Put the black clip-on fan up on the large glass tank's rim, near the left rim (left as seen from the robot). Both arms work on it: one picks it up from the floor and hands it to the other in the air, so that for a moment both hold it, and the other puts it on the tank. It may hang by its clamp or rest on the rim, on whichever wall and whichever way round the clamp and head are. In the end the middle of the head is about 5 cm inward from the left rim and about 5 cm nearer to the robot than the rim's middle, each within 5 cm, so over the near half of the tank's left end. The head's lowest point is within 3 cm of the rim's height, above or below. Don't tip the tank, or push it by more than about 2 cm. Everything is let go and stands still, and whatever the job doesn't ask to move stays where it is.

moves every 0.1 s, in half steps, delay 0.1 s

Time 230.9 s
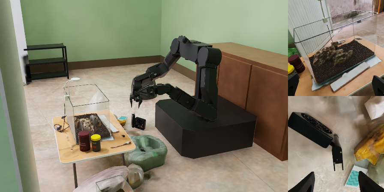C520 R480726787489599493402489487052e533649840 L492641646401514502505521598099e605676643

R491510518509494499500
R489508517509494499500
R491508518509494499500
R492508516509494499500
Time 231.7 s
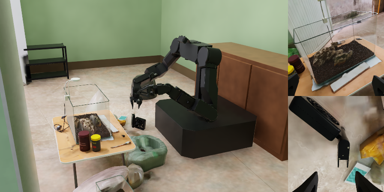C520 R481730791493600501403494478048e530649839 L491641646401514502505521598099e605676642

R490498503
R490498503
R490498503
R490498503
R490498503
R493498502
R496500501
hold
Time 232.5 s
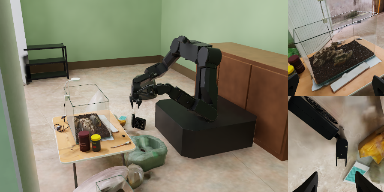C520 R480729791493600502403493478048e529649838 L491641646401514502505521598099e605676642

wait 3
R490528503
R483558505500502500500
R488568504499506497500
R499548497
R502538501
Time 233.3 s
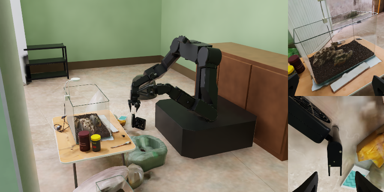C520 R477740793492600502402492480048e527651834 L491641646401514502505521598099e605676642

R496536501
R499536496
R504532495
R503522497
